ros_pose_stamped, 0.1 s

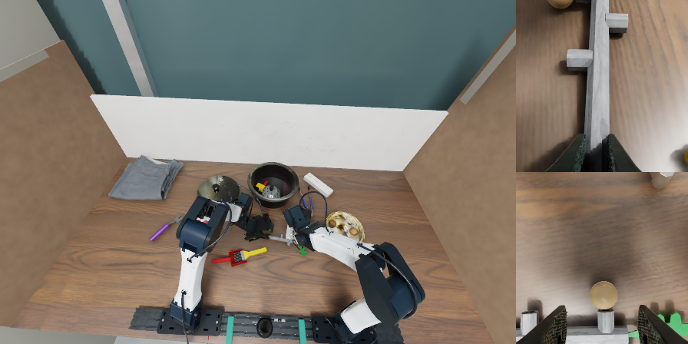R 325 -123 73, 52 -10 -84, -18 -98 1, 41. L 322 4 15, -11 -75 -65, -99 15 -1, 14. Camera -84 45 882, 67 1 -74, 5 -100 2
right_pose: {position: {x: 0.3253, y: -0.1235, z: 0.0727}, orientation: {x: 0.957, y: -0.084, z: 0.277, w: 0.030}}
right_gripper: {position: 0.0410}
left_pose: {position: {x: 0.3216, y: 0.0039, z: 0.0149}, orientation: {x: 0.589, y: -0.691, z: 0.277, w: 0.315}}
left_gripper: {position: 0.0135}

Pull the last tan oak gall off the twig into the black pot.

right_pose: {position: {x: 0.3200, y: -0.1235, z: 0.0685}, orientation: {x: 0.960, y: -0.074, z: 0.268, w: 0.029}}
right_gripper: {position: 0.0419}
left_pose: {position: {x: 0.3178, y: 0.0106, z: -0.0005}, orientation: {x: 0.603, y: -0.695, z: 0.255, w: 0.298}}
left_gripper: {position: 0.0000}
